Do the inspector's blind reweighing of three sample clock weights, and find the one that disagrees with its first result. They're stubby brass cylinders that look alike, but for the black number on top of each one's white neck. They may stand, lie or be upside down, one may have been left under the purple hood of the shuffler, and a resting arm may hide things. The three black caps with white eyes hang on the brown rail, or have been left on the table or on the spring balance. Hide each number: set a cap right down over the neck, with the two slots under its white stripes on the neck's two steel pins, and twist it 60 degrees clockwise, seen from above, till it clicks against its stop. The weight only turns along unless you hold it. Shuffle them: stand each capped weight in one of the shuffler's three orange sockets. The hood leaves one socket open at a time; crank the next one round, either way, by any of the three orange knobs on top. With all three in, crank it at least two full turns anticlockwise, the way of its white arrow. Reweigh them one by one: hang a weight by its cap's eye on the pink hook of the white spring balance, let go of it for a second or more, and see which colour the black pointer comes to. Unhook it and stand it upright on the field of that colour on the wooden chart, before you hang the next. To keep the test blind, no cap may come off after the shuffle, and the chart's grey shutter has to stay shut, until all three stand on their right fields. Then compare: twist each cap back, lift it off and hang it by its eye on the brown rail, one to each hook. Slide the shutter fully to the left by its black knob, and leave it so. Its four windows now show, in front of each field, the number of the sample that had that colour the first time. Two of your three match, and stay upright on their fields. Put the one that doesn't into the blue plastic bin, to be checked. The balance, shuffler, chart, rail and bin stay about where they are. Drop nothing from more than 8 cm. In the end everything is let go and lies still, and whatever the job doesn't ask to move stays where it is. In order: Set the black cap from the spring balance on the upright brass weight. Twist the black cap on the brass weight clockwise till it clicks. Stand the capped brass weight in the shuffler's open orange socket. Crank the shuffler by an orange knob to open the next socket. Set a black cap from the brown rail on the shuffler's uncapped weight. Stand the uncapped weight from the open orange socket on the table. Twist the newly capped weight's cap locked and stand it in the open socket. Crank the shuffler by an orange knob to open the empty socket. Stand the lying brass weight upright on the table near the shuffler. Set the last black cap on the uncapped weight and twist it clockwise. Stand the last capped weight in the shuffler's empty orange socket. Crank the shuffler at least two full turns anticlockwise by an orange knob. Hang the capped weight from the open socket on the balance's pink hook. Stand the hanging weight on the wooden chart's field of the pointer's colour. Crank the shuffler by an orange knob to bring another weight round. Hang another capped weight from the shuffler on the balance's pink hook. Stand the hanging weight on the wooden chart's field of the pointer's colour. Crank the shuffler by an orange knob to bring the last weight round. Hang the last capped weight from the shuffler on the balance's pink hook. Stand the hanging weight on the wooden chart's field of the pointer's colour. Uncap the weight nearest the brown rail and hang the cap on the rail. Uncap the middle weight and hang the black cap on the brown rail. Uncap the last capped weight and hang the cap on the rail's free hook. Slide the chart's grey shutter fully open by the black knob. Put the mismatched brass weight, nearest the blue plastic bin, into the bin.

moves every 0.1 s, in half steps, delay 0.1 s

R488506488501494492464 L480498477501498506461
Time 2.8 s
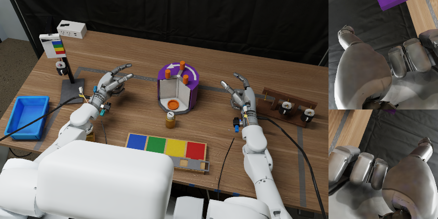C555 R560732448428483567443460428095e573714300 L467735459597489521487546588097e399714330

R477512476499490484463 L460496456500496510461
R472516468499488480489 L450500444498496514489
R478514477498490486500 L466502457500498510500
R478514477498490488500 L461498464500498512500
R473514472499488484500 L447496465501496516500
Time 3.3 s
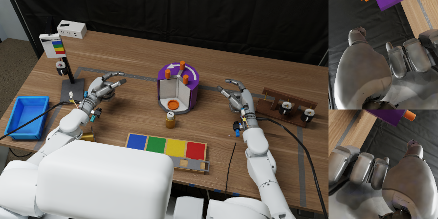C555 R555734443421492561444467424057e577712297 L458734451597497523480545587056e388711321

R468518469499486480500 L434494461501494520500
R478512477500490486500 L456498471500496514500
R478510479500490488500 L455498477498496514500
R473516474499488484500 L440494482499494520500
R469516473499488480500 L426492482500492524500
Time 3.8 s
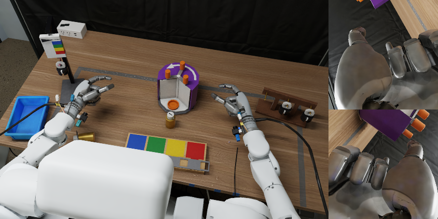C555 R549738437415504553448474419057e580710294 L445733444595511528470541586056e377704313

R478512479500492486500 L451494486501494516500
R478510481500490488500 L451496488501494516500
R474516478499488482500 L439496490499494520500
R471516475499486480500 L426492493500492524500
R479510483498490488500 L450492494501496516500
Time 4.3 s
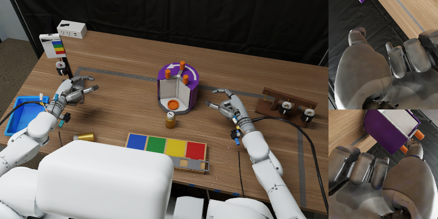C555 R543741432412518545452482414057e584708292 L429731441590528534458534584056e367693308

R479512485498490488500 L452496492499496516500
R475514482499488482500 L439496490500494522500
R472514480501486480500 L428490492501492526500
R480506487500492488500 L452494494501494516500
R480508489500492488500 L451494496501494516500
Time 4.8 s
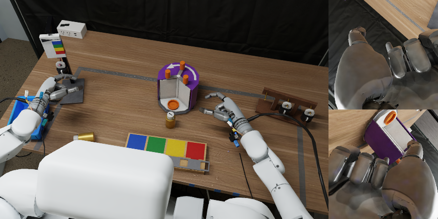C555 R537744428412531536459487410057e587705292 L415729440582543539448525582056e361682304

R476512488499488482500 L438496495499494520500
R471514487499486480500 L426490497500492524500
R481504493500490488500 L451494498501494516500
R481506495500490488500 L452494506501494516500
R479514494499488482500 L440494515500494522500
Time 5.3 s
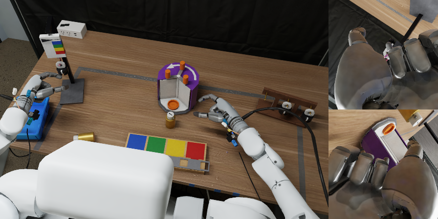C555 R532747425414543528466492406057e589703293 L401728440572555543441516579056e358676302

R472512493501486480500 L426488521501492526500
R481506497500492488500 L453492512501494516500e499500496
R484506499500492490500 L470496526500496510500e504508511
R483510497500490486500 L473496541500496510500
R484508499500490486500 L474490547502496512500
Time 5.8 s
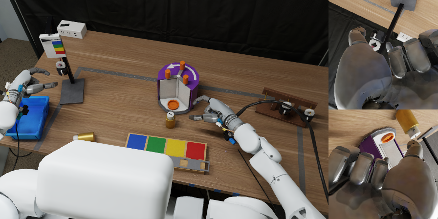C555 R527750424418554520474496404057e589701296 L390727445561565546436506576056e358674303

R486504498500492490500 L478494538502496510500
R487504498501494492500 L480500528499496508500e507516517
R492504499499496494500 L485500521499498506500e508520509
R490506500499494492500 L494496511
R487506498500494488500 L497498505
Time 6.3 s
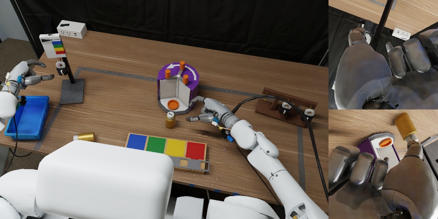C555 R524752423422561515479497402057e590701298 L385726452555569547434501575056e359676309

R484504499500494488500
R483504497500492490500
R486506498500492490500 Le505518493
R486506498500494490500 Le507520493
R490502500501496496500
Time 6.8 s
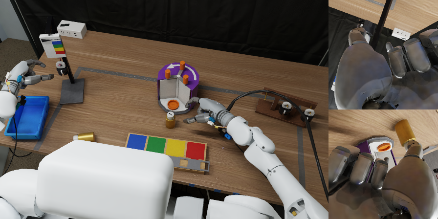C555 R521754423428569510485499401057e590700301 L385727452554570547434501575056e359677308

R494498499 L502494502
hold
hold
hold
hold
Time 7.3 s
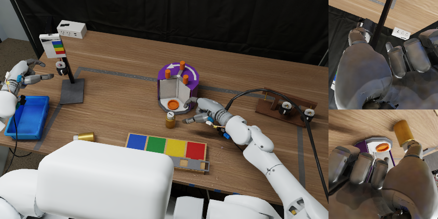C555 R520754422429570510486499401057e590700301 L385726452554569547433501575056e360678308

hold
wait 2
R476520502 L520510513
R456534504 L537516524
R451538498 L543516523500500500500
R463530498 L536512520
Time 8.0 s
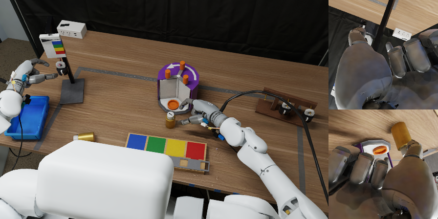C555 R515758423429569510486500401057e587702303 L389728455554569548433501574056e361680311

R482516501 L522508512
R484514501 L516508511
R487516504 L514508512e510520508
R484518501 L512510512e510520508
R488514502 L510508510
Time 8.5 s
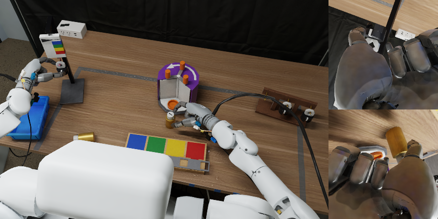C555 R509762423429569510486500401057e583705304 L394730459554569548433501574056e362683315

R488512502 L508508509
R488510502 L507508507
R490510502 L507510507
R490512502 L505508507
R494508501 L503506506
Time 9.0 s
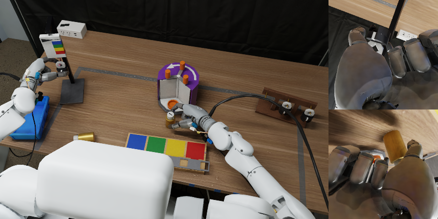C555 R506765424429569510486499401057e581707305 L397731461554569548433501575056e364685317

R496502499 L498504502
L496504501
L496504501
hold
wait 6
R500500502500500500460 L500500500500498500460
